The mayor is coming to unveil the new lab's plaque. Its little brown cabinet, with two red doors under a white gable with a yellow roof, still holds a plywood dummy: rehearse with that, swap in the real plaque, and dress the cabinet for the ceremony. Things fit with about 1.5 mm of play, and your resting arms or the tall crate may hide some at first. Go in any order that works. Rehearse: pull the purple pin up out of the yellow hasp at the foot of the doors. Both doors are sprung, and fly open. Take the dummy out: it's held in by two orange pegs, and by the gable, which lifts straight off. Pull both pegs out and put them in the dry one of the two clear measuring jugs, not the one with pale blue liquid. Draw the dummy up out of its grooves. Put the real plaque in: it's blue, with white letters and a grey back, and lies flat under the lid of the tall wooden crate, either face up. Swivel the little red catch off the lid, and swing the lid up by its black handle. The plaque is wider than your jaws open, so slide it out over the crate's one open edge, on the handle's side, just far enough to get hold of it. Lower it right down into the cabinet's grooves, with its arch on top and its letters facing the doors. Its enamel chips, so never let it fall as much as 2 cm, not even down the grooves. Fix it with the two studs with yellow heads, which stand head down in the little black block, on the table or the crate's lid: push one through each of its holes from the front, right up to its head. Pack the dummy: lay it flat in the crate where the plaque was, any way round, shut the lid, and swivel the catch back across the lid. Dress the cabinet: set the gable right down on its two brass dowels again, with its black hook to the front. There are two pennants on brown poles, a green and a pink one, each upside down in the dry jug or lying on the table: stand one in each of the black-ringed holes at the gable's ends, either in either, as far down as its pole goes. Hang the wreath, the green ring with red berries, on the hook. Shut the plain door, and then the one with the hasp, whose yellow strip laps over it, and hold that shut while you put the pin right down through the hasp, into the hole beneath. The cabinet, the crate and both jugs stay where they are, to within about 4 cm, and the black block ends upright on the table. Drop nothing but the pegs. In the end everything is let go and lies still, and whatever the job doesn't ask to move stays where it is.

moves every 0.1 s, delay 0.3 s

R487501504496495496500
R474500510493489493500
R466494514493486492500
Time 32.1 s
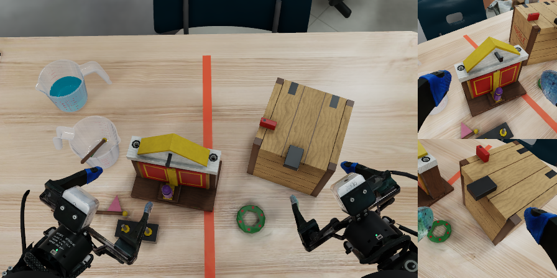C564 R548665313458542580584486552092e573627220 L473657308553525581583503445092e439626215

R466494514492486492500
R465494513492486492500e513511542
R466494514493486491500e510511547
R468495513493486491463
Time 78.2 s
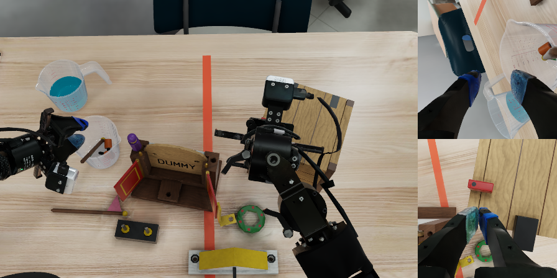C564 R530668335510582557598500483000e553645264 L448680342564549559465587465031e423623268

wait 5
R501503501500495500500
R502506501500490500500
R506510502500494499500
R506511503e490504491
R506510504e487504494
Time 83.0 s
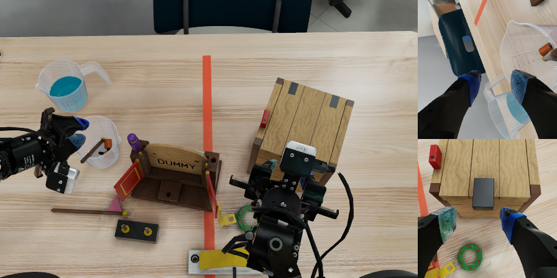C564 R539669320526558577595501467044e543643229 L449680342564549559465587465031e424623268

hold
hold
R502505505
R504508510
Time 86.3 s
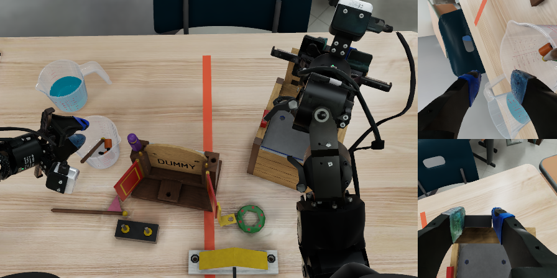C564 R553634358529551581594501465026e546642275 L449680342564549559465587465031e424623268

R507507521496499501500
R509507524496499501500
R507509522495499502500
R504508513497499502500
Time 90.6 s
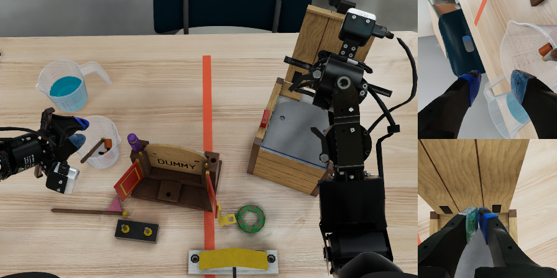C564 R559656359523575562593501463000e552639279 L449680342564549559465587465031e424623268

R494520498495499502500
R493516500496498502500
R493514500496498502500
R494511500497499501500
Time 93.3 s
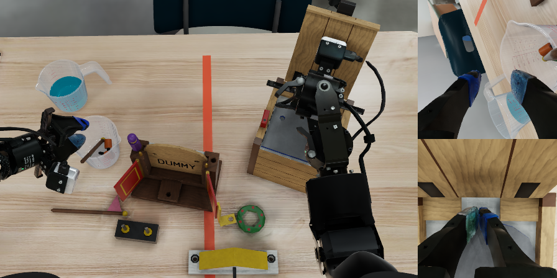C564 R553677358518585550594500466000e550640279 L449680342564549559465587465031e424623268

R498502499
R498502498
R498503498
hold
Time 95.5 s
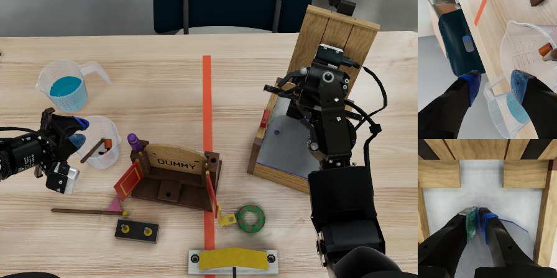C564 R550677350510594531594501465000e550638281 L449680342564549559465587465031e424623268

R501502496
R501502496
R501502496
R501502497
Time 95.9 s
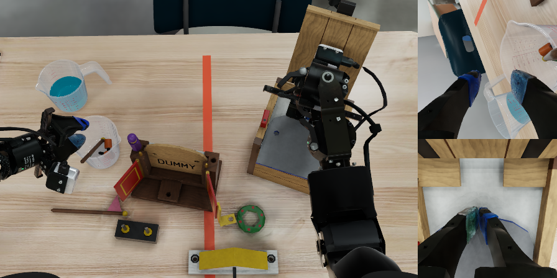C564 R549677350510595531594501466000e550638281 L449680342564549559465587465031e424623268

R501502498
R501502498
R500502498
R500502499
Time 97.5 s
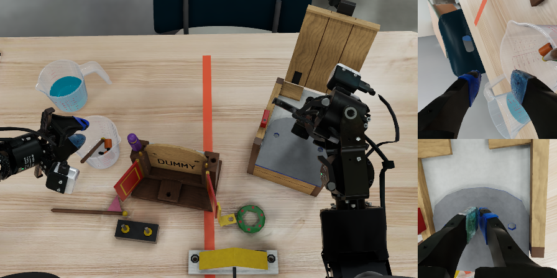C564 R549673339500591541588519457000e553644267 L449680342564549559465587465031e424623268

R498487484518510510500
R497488484518509510500
R500488484518510509500
R499489484517510509500e485487458
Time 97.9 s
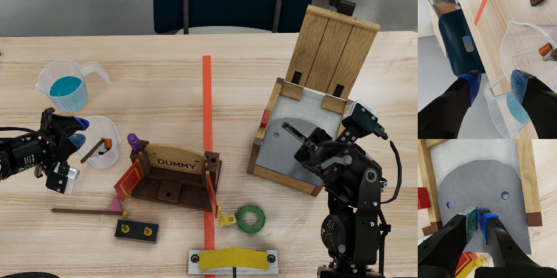C564 R547672330492580560578542453000e547647248 L449680342564549559465587465031e424623268

R500489485517511509500e490484460
R499491485517510508526
R498491486517510509526
R500492487516511510517
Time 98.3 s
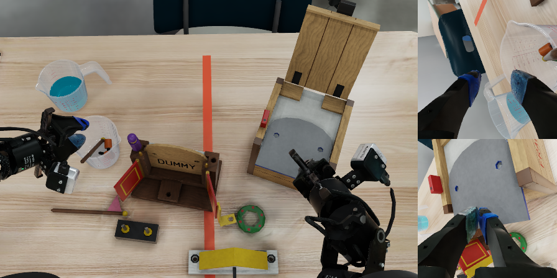C564 R545670321489564576563563455000e539643230 L449680342564549559465587465031e424623268

R500495487515511510500e502482476
R497498489514511510500
R498499490514511509500
R498499494515512510500e502494493
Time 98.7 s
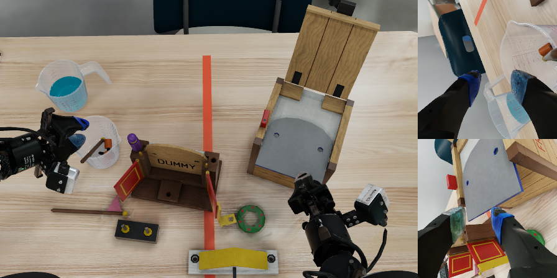C564 R544669314491546589546581463025e536635217 L449680342564549559465587465031e424623268

R498501495514512510500
R497502499514511509500
R499504502514513510500e502509508
R498506509514513510500
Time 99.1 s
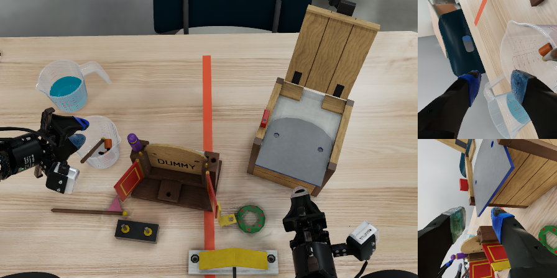C564 R542670309499528596528592473025e536630212 L449680342564549559465587465031e424623268

R498507513514512509500
R500503510510509506500
R500502510506506504500
R503499512506507503500e510512514
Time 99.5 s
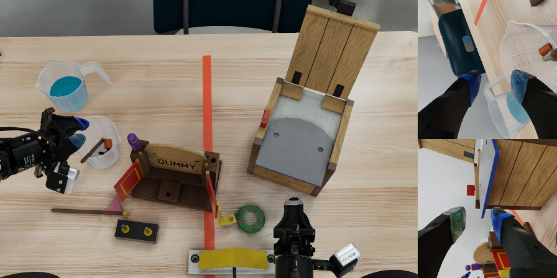C564 R540673309510512599511599487025e536633215 L449680342564549559465587465031e424623268

R502498513507506502500e512512515
R502498511506504501500
R504499510505505502500
R503498511506505502500
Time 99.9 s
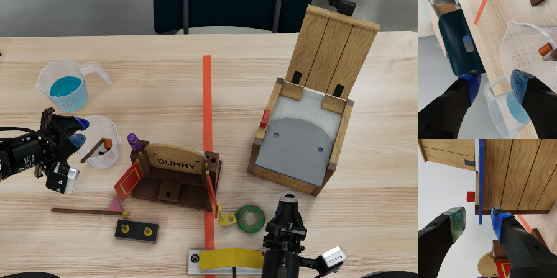C564 R538676312517507598503600493025e537637220 L449680342564549559465587465031e424623268

R503498511506506503500e510509515
R503497509505505502500e514508513
R502495507504501500500
R505494505503502500500
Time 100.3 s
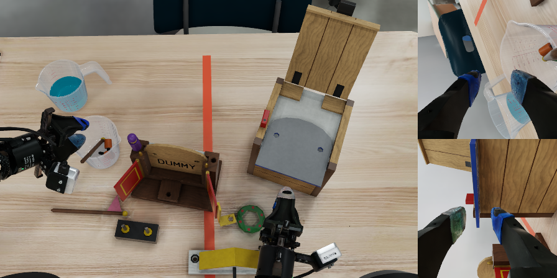C564 R538678314521503598500600497025e538640224 L449680342564549559465587465031e424623268

R504493505503503500500
R504493505503503500500
R504493505503502501500
R503495503
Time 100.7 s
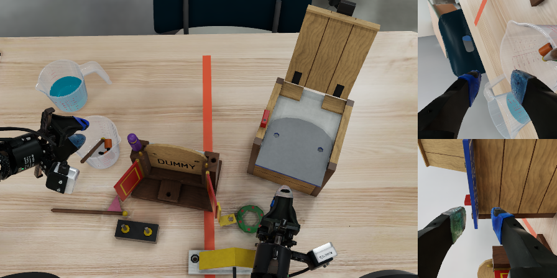C564 R538679315522502598500600498025e541642226 L449680342564549559465587465031e424623268

R502496502
R501497502
R501498501
hold
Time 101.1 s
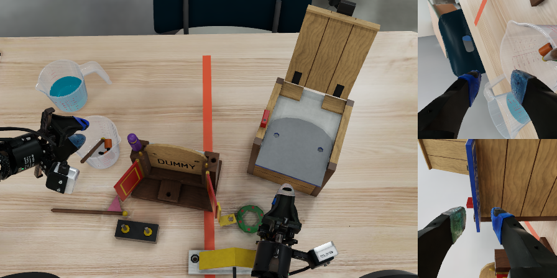C564 R538678316523501597499600499025e541642227 L449680342564549559465587465031e424623268

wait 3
R502499508500501499500
R504497516501502498500
R505497521
R506502519e511507517
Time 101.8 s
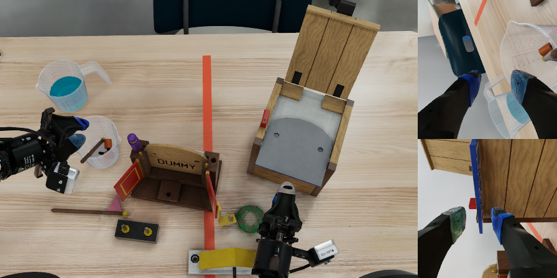C564 R539677317524500597499600501025e541642228 L449680342564549559465587465031e424623268

R503503511e511504511
R500502504
R499503499498500500474
R499504499498500500474
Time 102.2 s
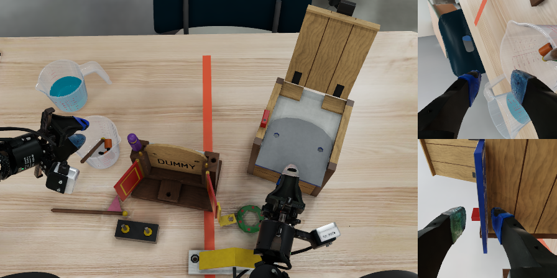C564 R541675324526497597500600503025e542644232 L449680342564549559465587465031e424623268

R499503499499500500489
hold
hold
hold
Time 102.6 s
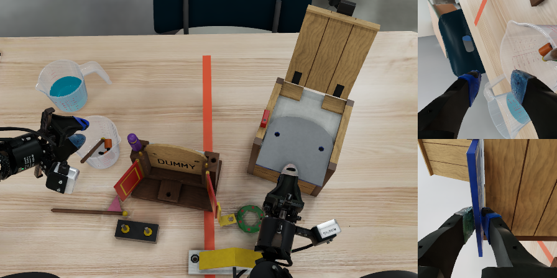C564 R541676325526498597500600502005e543645233 L449680342564549559465587465031e424623268

R499491500
R500482500
R500474501
R500473501
R499483501
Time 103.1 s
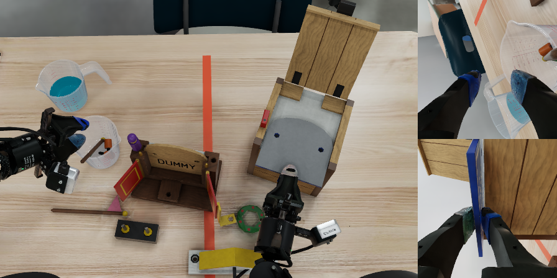C564 R541675324526500597500600500005e544644232 L449680342564549559465587465031e424623268

R499493501
hold
hold
R498491501500500492496 L505487501495497495500
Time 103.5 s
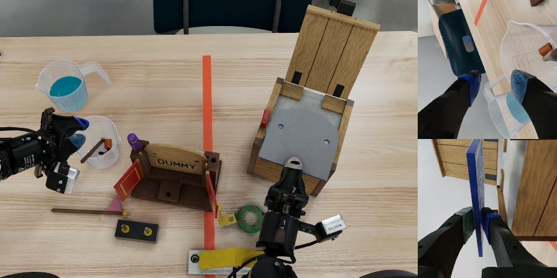C564 R541667325527499596500600501005e544643229 L449680342564549559465587465031e423623268

R496483501499502484496 L510474503489495490500
R497479502500503481496 L513467503488494488500
R496480503500503482496e508502505 L512467503488494489500
R498482503500503482496e513503508 L513469501488495489500
R497481505501501480496 L513469501488494489500
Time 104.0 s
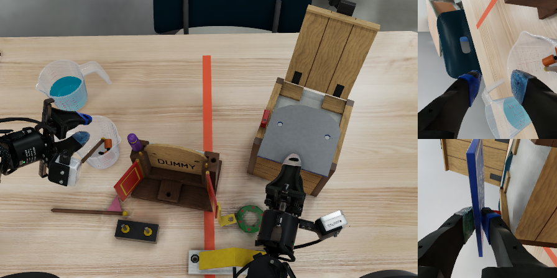C564 R540663325527495596516599500005e544643229 L452674342566550556476585453031e422621267

R498483505501502480496 L513471499487494490500
R498484506501502481496 L514472498488494490500
R499485506501501481496e514503511 L514474498488494490500
R499486505502501480496e517502512 L514476496487494490500
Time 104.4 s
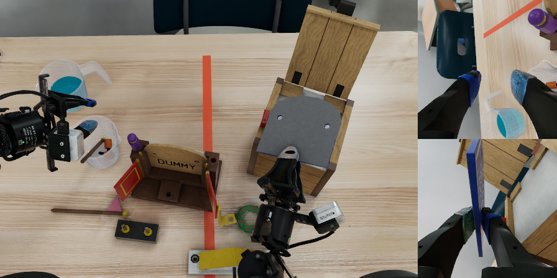C564 R539658326528489595542591498005e547643231 L457663343570548553495577436031e419617265

R498486506502501480496 L514477496487494490500
R498488506501501480496 L515478495487494490500
R499491506501501480496 L515480494487493491500
R498492506501501480496 L515481493487494491500
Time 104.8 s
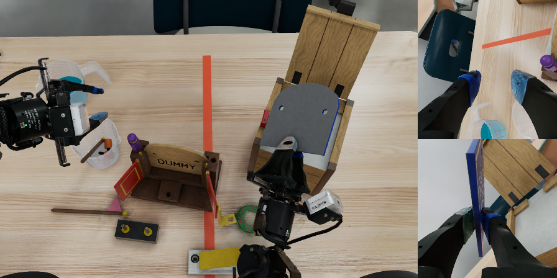C564 R538652328525480595566575498005e551644234 L464653342573546551514562423031e418615264

R497493506501500480496 L515484492487494491500e496488500
R497493506501500480496 L515485493487493491500e495486501
R498495506501501480496 L514486494487493492500
R497495506502500480496 L515485494487494492500
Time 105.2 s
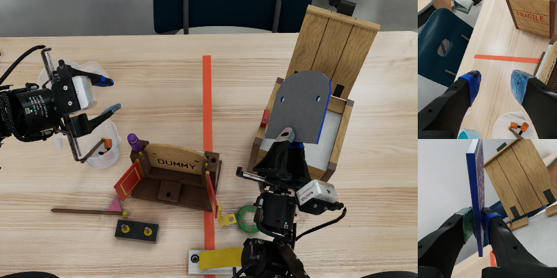C564 R537649330520472594584554498005e553645237 L470644340575544550532542415031e417613263

R497496506502500479496 L515487494487493492500
R496496506502501479496 L515487494487493491500
R495497506502501480496 L515490493487493491500
R495497506502500480496 L514491494487492492500
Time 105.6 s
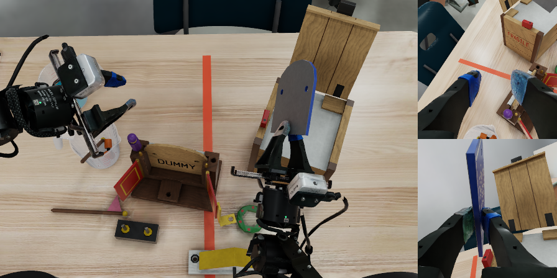C564 R536647332511465593596528499005e556645240 L477638338576543549545518413031e416610263

R496498506502500480496 L515492493487493491500
R495498505502501480496e500500503 L516492493487493491500
R494499505503501480496e496501501 L515495494486492491500
R497500505503502482496 L516495494487493491500
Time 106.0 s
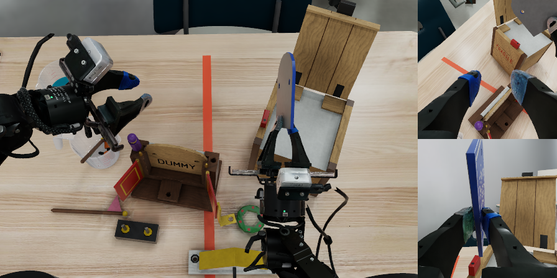C564 R533646334500461592600499499005e559645244 L483634336577541549556494418031e416610264

R494501505502502481496 L516497494487493491500
R493499505503501480496 L516498494487492490500
R492500504504500480496e495502500 L516499494486491488500
R492501503504501480496e491503498 L514501494486492489500
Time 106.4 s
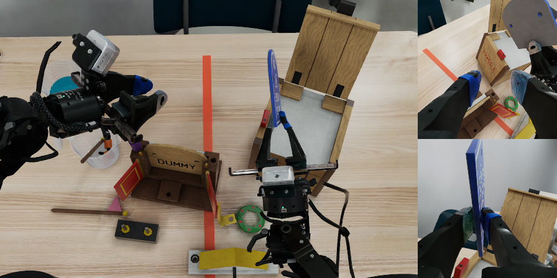C564 R531646336489458590596471498005e560645245 L488632334576541551563471428031e417612264

R494503504503503483496 L514501495486492489500
R491503503503502482496 L514502496486491489500e521527497
R490502503503502481496 L514504497486491489500
R489501502504501481496e491502498 L513506497486491489500
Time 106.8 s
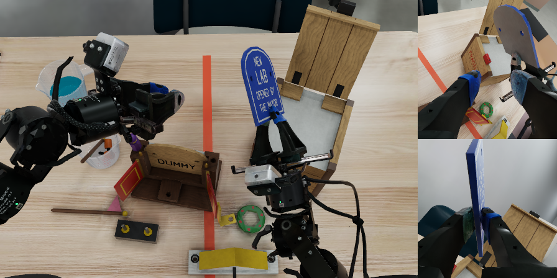C564 R527646337477458588583445495005e560645247 L494632333575539553566449444031e424625264

R490501502504501482496e486504496 L511507498488492490500
R493501502503503487496 L509506499490493491500e523521493
R493502501502502490496 L507506500491494493500e524520493
R497499501502501495496 L506505499492495493500
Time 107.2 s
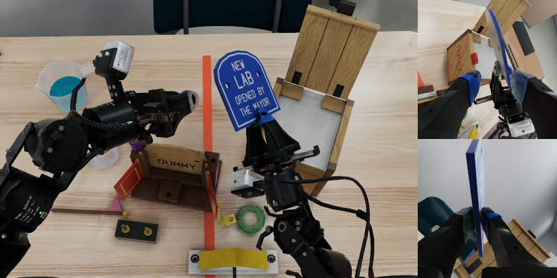C564 R522647338466461585564424491005e559645247 L499634332574538555563431464031e431634263

R499498500e486503496 L505506500493495495500
R500498500e483503494 L504507501493495495500
L504507501493495495500e523514492
L503506500495496497500e524514492
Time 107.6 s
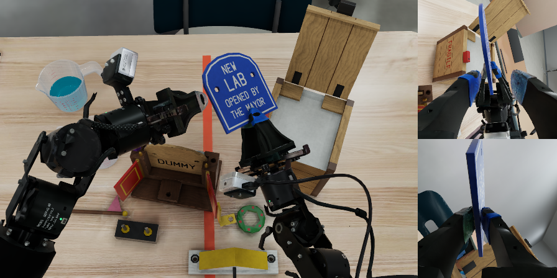C564 R520648338462464585553416488005e557646247 L502635333573537557558421478031e439640262

L502502499497498497500
hold
L499502500
L499502499
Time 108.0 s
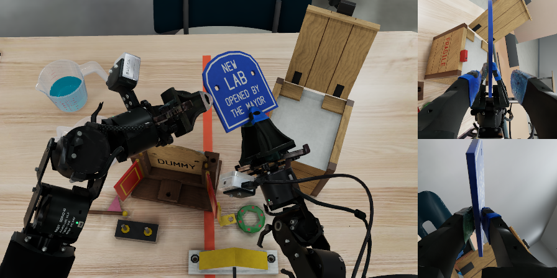C564 R520648338463463585554417487005e554646245 L504637333572537559554417486031e445644260

hold
hold
hold
hold
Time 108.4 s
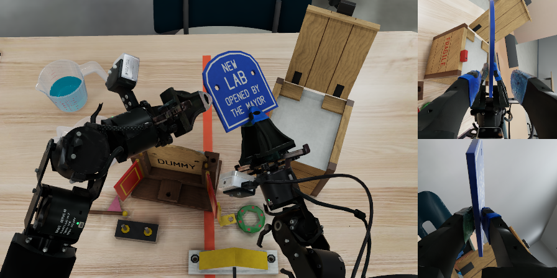C564 R520648338463463585554417487005e554646245 L503637333572537559554417486031e446644260

L505504504
L509507507
L509506507
L505502505e518506502
L505501505e520506501
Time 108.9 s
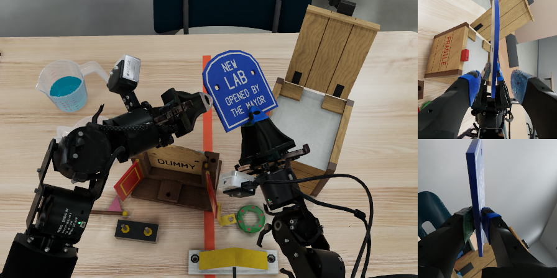C564 R520648338463462585554417487005e553646245 L504639333572538558554417488031e447644260

L506500504
L506503504
L506503505
L507502505e511502504
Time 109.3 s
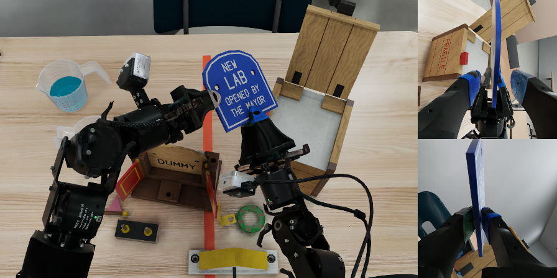C564 R520648338463462585554417487005e553646245 L507640335572537559554417487031e452646261

L505500505e511502503
L503499502
L500499502
L500499501500500501468
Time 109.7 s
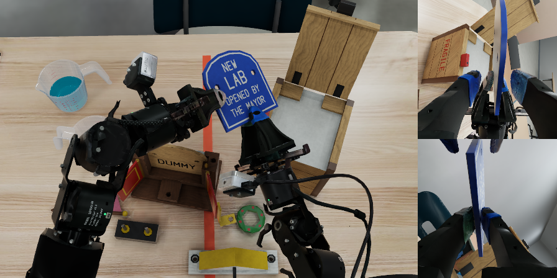C564 R520648338463462585554417487005e553646245 L509642337572538558554417488031e455647261

L500499501500500501468
L500498501501500500483
hold
hold
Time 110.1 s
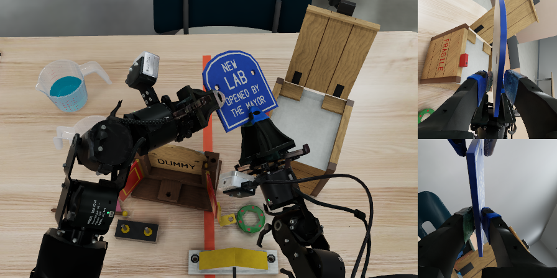C564 R520648338463463585554417487005e553646245 L509642337572538558554417488011e456647262

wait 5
R500500500500500500518
R500500500500500500518
R500500500500500500512
hold
hold
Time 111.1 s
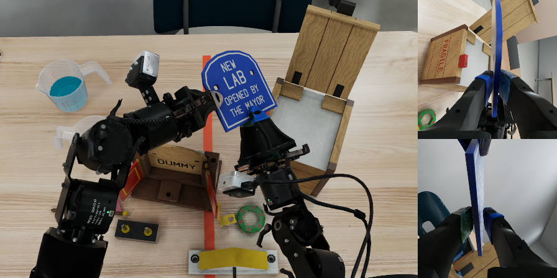C564 R520648338463463585554417487015e553646245 L509641337572538559554417487005e456647262

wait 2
R505506488
R510512475
R509511479
R506504493e492500491 L489490497506499501496
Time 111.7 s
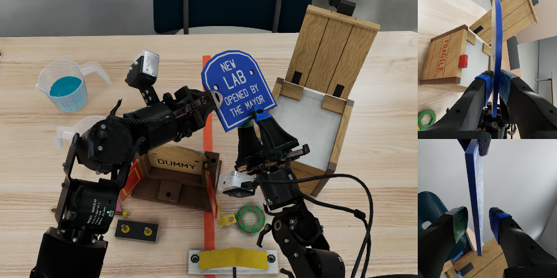C564 R520648337463462585554417487021e553646245 L509641337572538559554417487005e456647262

R502497500e488501496 L479480495512496502496
L483483496510497502496
L484490487510499502496
L479492478513499503496
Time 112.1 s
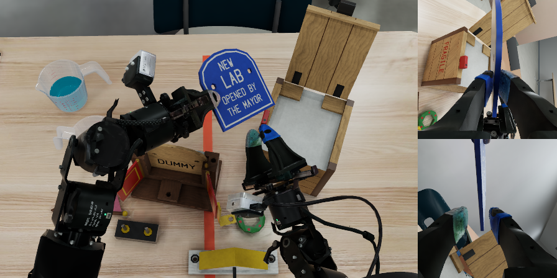C564 R523651331463462585554417486021e553645240 L507639337571535561555418484005e455647260

L480495478511499503496
R497503499494499499500e495499492 L483500475509501503495
R493505498489498497500e497497487 L483504470509502504495
R494504498488499498500 L482507468509503504496e495489453
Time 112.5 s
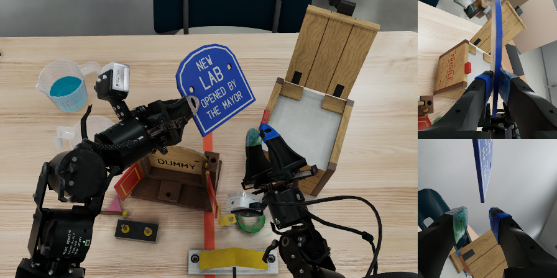C564 R523651331463462585554417486021e552646239 L499634331568528568559424472005e451646251

R494502499489499497500 L484510468508504504496e497485454
R494502499489498497500 L484514468507504504496
R494501499489498497500 L486515468506504504496
R494501500488498496500 L487518469505505504496
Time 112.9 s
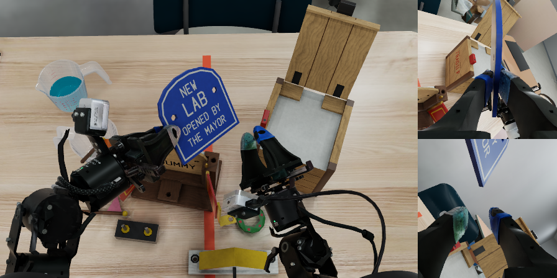C564 R521653331460476589551414500021e551645235 L493636320569521569561432459005e447643235

R493501499488498496500e513497498 L488520469505506504495
R494500499489498497500e513497500 L487522470505506504496
R493501499488498497507 L488524472505507503496
R494501500488498497507 L488525473504507503496e456462497
